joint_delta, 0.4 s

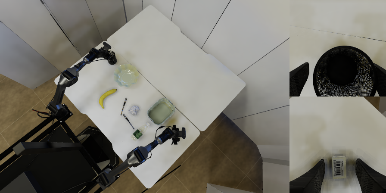R joints -8 152 -130 -19 53 42, 582 -433 14, 34 -31 -89, -64 -76 2, 48. L joints 11 138 -124 0 47 -1, 593 436 88, 51 11 -86, 21 -98 0, 98. Camera 332 -308 1364, 18 20 -96, 76 -65 1

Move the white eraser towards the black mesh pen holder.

R500506493503495496497 L496500500502489500496
